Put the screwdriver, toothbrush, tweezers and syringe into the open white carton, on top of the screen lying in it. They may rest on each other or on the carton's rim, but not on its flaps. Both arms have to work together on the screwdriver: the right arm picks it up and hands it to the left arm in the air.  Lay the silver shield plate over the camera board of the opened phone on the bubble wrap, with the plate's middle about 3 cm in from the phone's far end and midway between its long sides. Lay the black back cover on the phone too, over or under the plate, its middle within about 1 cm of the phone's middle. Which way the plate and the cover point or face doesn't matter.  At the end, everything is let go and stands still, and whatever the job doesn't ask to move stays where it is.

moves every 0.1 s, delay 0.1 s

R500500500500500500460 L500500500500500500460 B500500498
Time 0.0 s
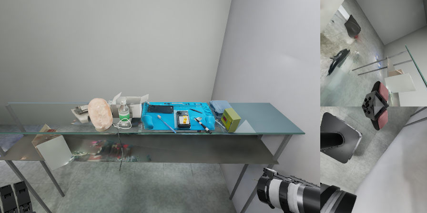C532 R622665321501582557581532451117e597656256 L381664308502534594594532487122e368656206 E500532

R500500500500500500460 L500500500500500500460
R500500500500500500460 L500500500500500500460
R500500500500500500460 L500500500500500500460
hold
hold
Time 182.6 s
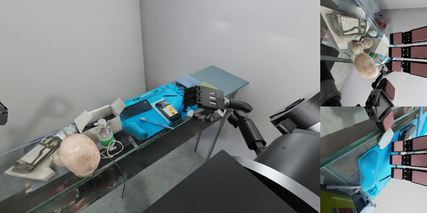C542 R541646401431545443429476567047e615648334 L386580319598481497492474404040e328605196 E464541

R498499499
R498499499499498501500
R498500498499497501500
R498500499499497501500
R498500499498497501500
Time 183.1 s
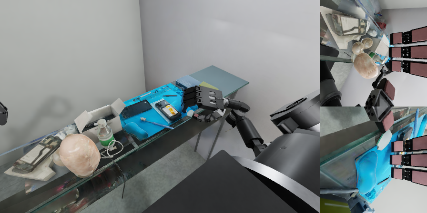C542 R540646401433542439427476564047e613647337 L386580319598481497492474404040e328605196 E464541

R498499499498497501500
R499499499499497501500
R498500500
R498500501499500499500
R498500501499500498500
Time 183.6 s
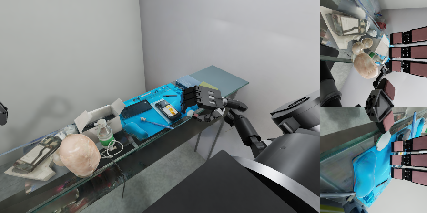C542 R539646400435540435424477561047e612647340 L386580319598481497492474404040e328605196 E464541

R498501501499500498500
hold
hold
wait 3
R499500500500500500492
R499500500500500499492
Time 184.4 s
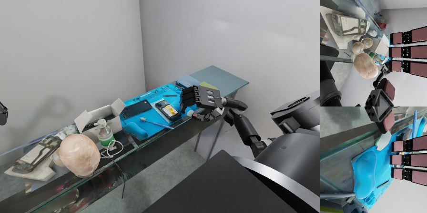C542 R539647400436540435424479562043e612646340 L386580319598481497492474404040e328605196 E464541

hold
hold
hold
hold
R500500500501500503492
R500500500502500505492
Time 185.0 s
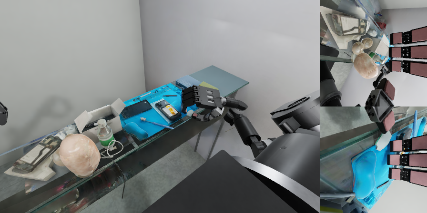C542 R538647400436541435424479561035e612646340 L386580319598481497492474404040e328605196 E464541

hold
hold
hold
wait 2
R500498500
R500496500
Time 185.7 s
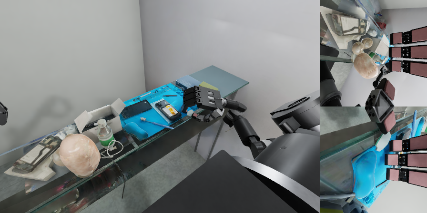C542 R538647400435539435425476561031e611647340 L386580319598481497492474404040e328605196 E464541

R499494501
R498494502
R499496502
hold
hold
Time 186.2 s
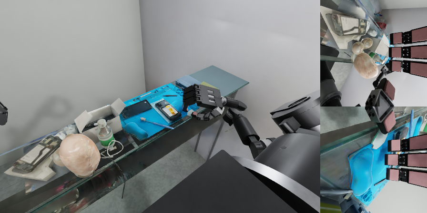C542 R538645401435539435425475561031e610647340 L386580319598481497492474404040e328605196 E464541

hold
R501500499500500500519
R503501499500501500519
R503501499500502500505
R503500498
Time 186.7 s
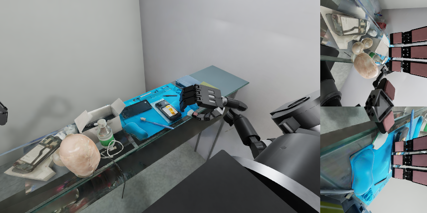C542 R539645401434539436425475562050e611647340 L386580319598481497492474404040e328605196 E464541

R502500498
R502500498500501500500
R502500499
R501502499
R500502500
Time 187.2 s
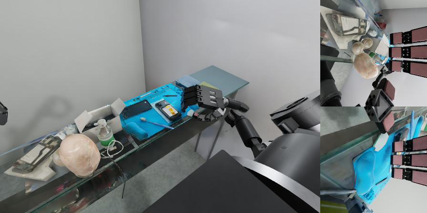C542 R540645400433539437426475563049e612647338 L386580319598481497492474404040e328605196 E464541

R500502500
R500502500
R500502500
R499502499
R499501500
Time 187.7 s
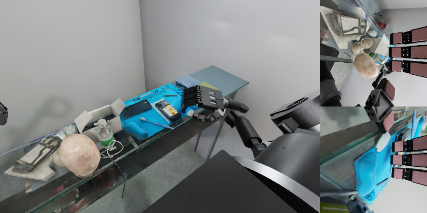C542 R540646400433539437427475563049e612647338 L386580319598481497492474404040e328605196 E464541

R498500501
R498499501
hold
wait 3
R499500500501501502490
R499501500501501503490
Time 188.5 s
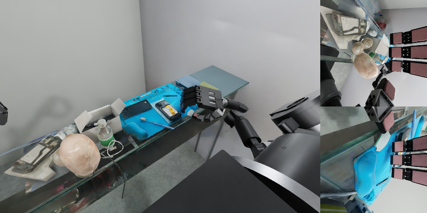C542 R539646401432539438427475563044e611647338 L386580319598481497492474404040e328605196 E464541

hold
hold
hold
hold
R500500500500500500488
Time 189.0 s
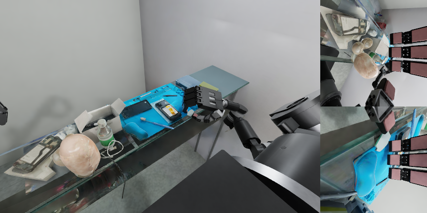C542 R539647401431538438428473564039e611648337 L386580319598481497492474404040e328605196 E464541

R500500500500500500488
hold
hold
hold
hold
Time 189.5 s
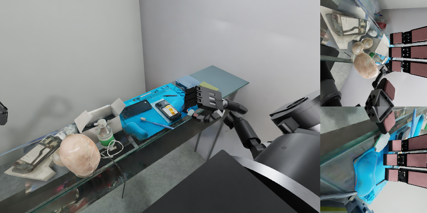C542 R539647401431538438428473564027e611648337 L386580319598481497492474404040e328605196 E464541

hold
R501499500503500504500
R501498499505500509500
R500498499502500506500
hold
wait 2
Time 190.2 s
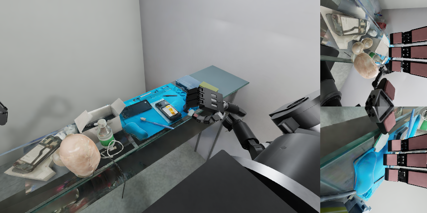C542 R539646400429535440430465562027e609648337 L386580319598481497492474404040e328605196 E464541

hold
hold
hold
R501495500499502499540
R503490500497504499540
R501494495497503497535
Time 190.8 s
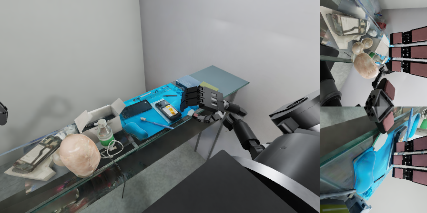C542 R540644400428535441431467564061e610649336 L386580319598481497492474404040e328605196 E464541

R497500491497501495521
R493502496498504495506
R491501502499508497500
R492500503498510498500
R493500504498511497500
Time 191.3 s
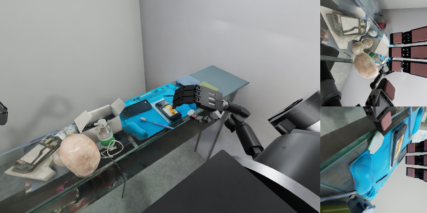C542 R537644400424537446436474572088e611652327 L386580319598481497492474404040e328605196 E464541

R493500504498511497500
R494499504498510498500
R496500502499506499500
R497500503499505499500
R497500505499507499500
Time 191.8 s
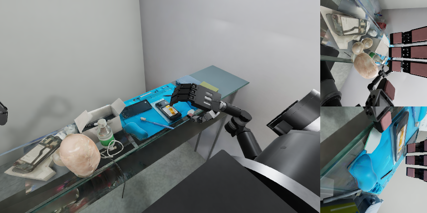C542 R534644402418539459448479583088e609655317 L386580319598481497492474404040e328605196 E464541

R497500504500507499500
R497501504500506499500
R498500504500506500500
R498500504500506500500
R498500503500505500500
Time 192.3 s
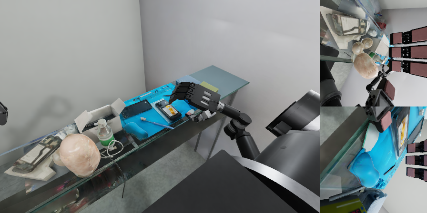C542 R532644405414540469459480589088e606656312 L386580319598481497492474404040e328605196 E464541

R499500502500504500500
R500500503500504500500
R500500503500504500500
R499500502500504500500
R499500502500503500500
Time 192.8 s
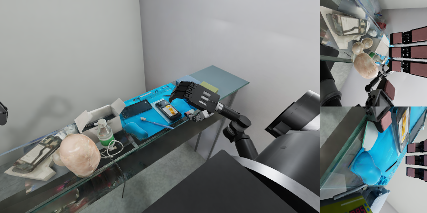C542 R532644406411540476466480592088e604657308 L386580319598481497492474404040e328605196 E464541

R500500502499503500500
hold
R500500501500502500500
R500500502500503500500
R500500502
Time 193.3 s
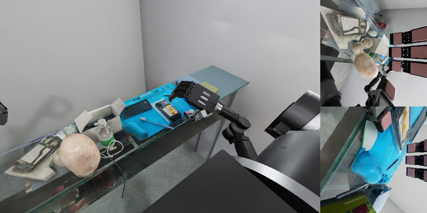C542 R532644408410540481471480594088e602657305 L386580319598481497492474404040e328605196 E464541

R500500502500502500500
R500500503500503500500
R500500502500503500500
R500500502500503500500
R500500502500503500500
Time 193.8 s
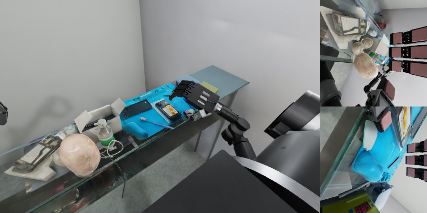C542 R532644409409540485476481595088e600657303 L386580319598481497492474404040e328605196 E464541

hold
hold
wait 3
R499499497500498500500
R498498493500495500500
R502499490501492501500
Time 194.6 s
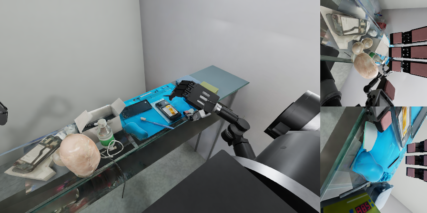C542 R532644408409540485475481595088e600657303 L386580319598481497492474404040e328605196 E464541

R506499489502491501500
R507500492501493501500
R507500492501492501500
R507499490501491501500
R507499491501493500500
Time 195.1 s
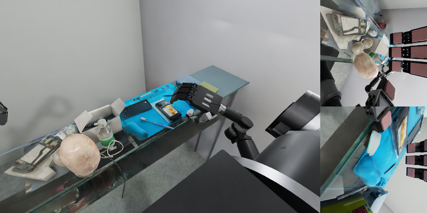C542 R534643402412538471461478589088e606656309 L386580319598481497492474404040e328605196 E464541

R508500496501490500500
R509501501501486501500
R509501504501485501500
R508501504501487501500
R505500503501493501500
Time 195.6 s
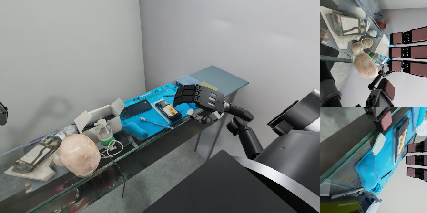C542 R539644401421538452442476577088e611653321 L386580319598481497492474404040e328605196 E464541

R499499504500500499500
R495500504
R494500502499502499500
R496500502
R496500501500503499500
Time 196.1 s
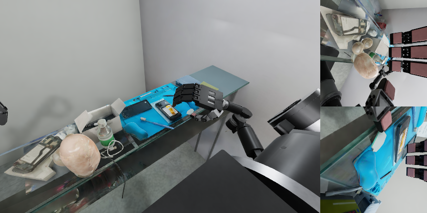C542 R538644402422538451440477577088e611652325 L386580319598481497492474404040e328605196 E464541

R496500502499505499500
R496500502499505499500
R497500502499504499500
R497500501499503499500
R497500501499503499500
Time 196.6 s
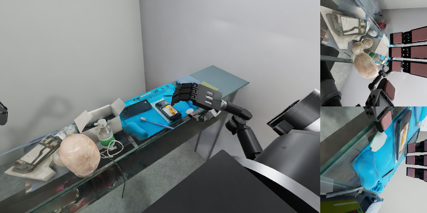C542 R536644404419539456446479582088e610654321 L386580319598481497492474404040e328605196 E464541

R498500501499503499500
R498501502499503499500
R498501502500503499500
R498500501500502499500
hold
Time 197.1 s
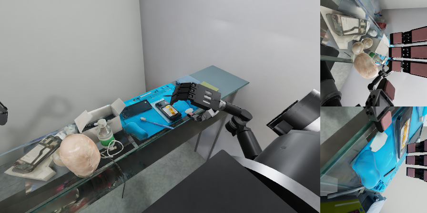C542 R535645405417540460450481585088e609654318 L386580319598481497492474404040e328605196 E464541

R499500501500502500500
R498500502500503500500
R498500502500503500500
R498500502
R498500501500502500500
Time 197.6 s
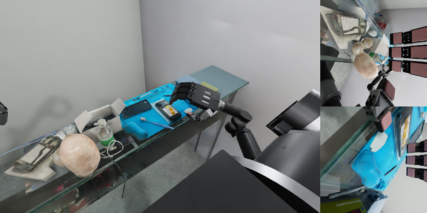C542 R534645405416540464454482587088e608655316 L386580319598481497492474404040e328605196 E464541

R499500502500503500500
R499500501500503500500
R499500501
hold
hold
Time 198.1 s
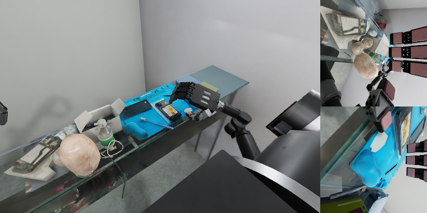C542 R533645406415540467457482588088e607655314 L386580319598481497492474404040e328605196 E464541

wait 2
R503497497
R507494493
R510494498500497497500
R512495503501493495500
R512494506503491494500
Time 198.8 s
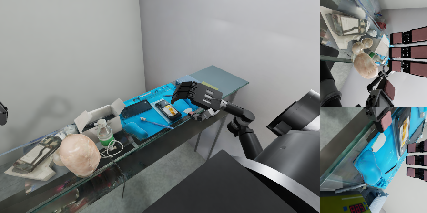C542 R536643405417543464453483587088e610654316 L386580319598481497492474404040e328605196 E464541

R508496505502494496500
R508496505501495496500
R509495504501493494500
R510495506502493494500
R509495505502494495500
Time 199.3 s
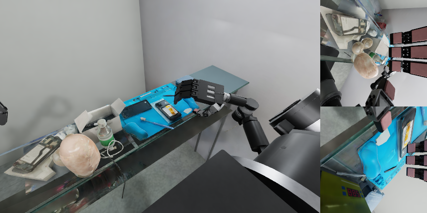C542 R541641407427551455441486579088e617649329 L386580319598481497492474404040e328605196 E464541

R507498505501494495500
R506500506501494495500
R506500507500495495500
R505500506500496496500
R504500505501496496500
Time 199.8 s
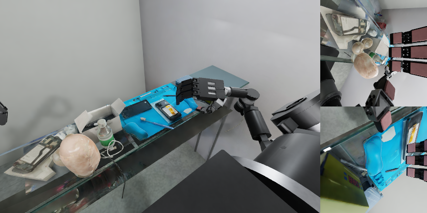C542 R545640409438558448431491572088e620643340 L386580319598481497492474404040e328605196 E464541

R503501504500496496500
R503500504500496497500
R503500504500496497500
R503500504500497497500
R503500503501498497500
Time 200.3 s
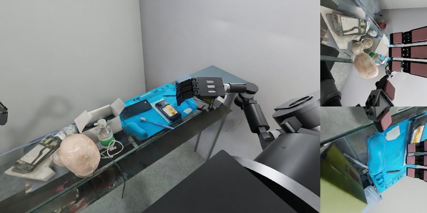C542 R547641411446562444426495567088e620639347 L386580319598481497492474404040e328605196 E464541

R502500502501498498500
R501500502500498499500
R501500503500498498500
R502500502
R502499502500498499500
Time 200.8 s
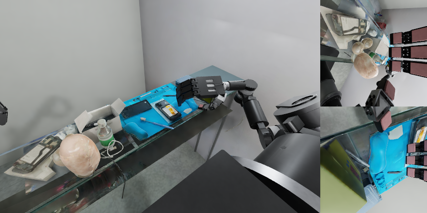C542 R548641413450565442423498564088e620637351 L386580319598481497492474404040e328605196 E464541

R502500502500498498500
R501500502500498498500
R501500502
R502499502500499499500
R502500502500498498500
